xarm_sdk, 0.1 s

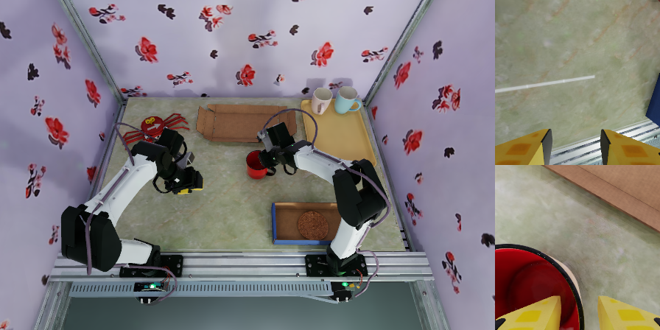R 382 -86 78, 48 28 -83, 52 -86 0, 25. L 218 165 138, 2 -41 -91, 5 -91 41, 34. Camera -174 2 949, 51 -1 -86, -1 -100 1
right.set_servo_cartesian([381.7, -86.0, 77.6, 179.7, -33.8, 31.4])
right.set_gripper_position(228)
left.set_servo_cartesian([218.4, 165.3, 137.6, 155.7, 0.3, 2.9])
left.set_gripper_position(308)

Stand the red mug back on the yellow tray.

right.set_servo_cartesian([382.8, -86.0, 76.4, 180.1, -34.2, 31.0])
right.set_gripper_position(53)
left.set_servo_cartesian([218.4, 165.3, 137.6, 155.7, 0.2, 2.9])
left.set_gripper_position(314)
